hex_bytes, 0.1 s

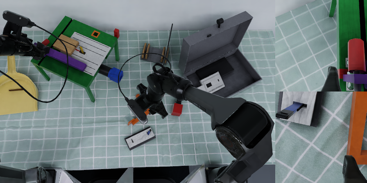R 64 784 247, -8 99 -7, -63 0 78, 31. L -316 640 418, 25 81 53, 91 -1 -41, 63. Camera 847, 3 93 37, 100 -3 0

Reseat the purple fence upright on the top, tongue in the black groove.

800800800800800800AF6802803801800800800CB0
